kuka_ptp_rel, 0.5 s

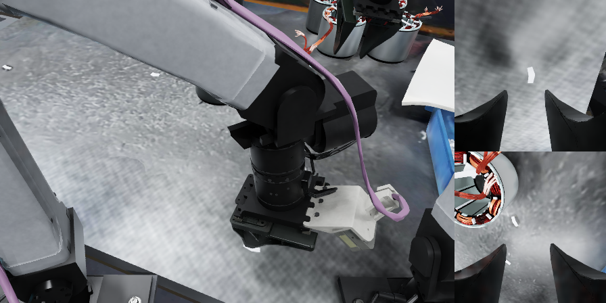R joints 1 106 99 -62 -9 2, 399 -194 165, 35 17 -92, 4 -99 -16, 48. L joints -70 90 55 -46 8 43, 91 -19 47, -7 -18 -98, -92 40 0, 41. Camera -161 37 456, 70 -2 -71, 0 -100 2

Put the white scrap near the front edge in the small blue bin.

R: GRIP(49.6)
L: PTP_REL {A1 -0.13, A2 0.65, A3 -5.12, A4 6.19, A5 -0.07, A6 -1.11}
L: GRIP(40.0)
